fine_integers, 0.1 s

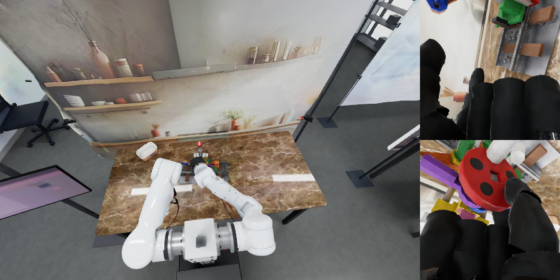R 442 19 263, 6 40 -91, -99 12 -1, 9, tips 17 -134 201, 20 -151 184, -24 -127 100, -12 -128 91, 9 -120 81. L 421 169 214, 78 -61 14, 40 31 -87, 45, tips -35 115 206, -20 167 199, -28 125 101, -16 123 93, 2 118 87. Camera -116 -40 1262, 62 -4 -79, -9 -100 -2
44157,1856,26319,-18586,20927,3808,879,1728,-13373,20137,1997,-15066,18370,-2416,-12680,9983,-1238,-12844,9134,873,-11993,8146,42106,16881,21434,-3204,15553,-13943,4491,-3516,11507,20566,-2004,16699,19928,-2829,12521,10056,-1629,12272,9284,228,11782,8652

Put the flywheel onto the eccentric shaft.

44834,1852,26406,-18609,20910,3785,0,1714,-13396,20134,1996,-15072,18375,-2416,-12680,9983,-1239,-12845,9134,871,-11994,8145,42120,16880,21440,-3221,15541,-13936,4708,-3465,11498,20568,-1976,16652,19911,-2835,12526,10052,-1629,12273,9284,227,11782,8652
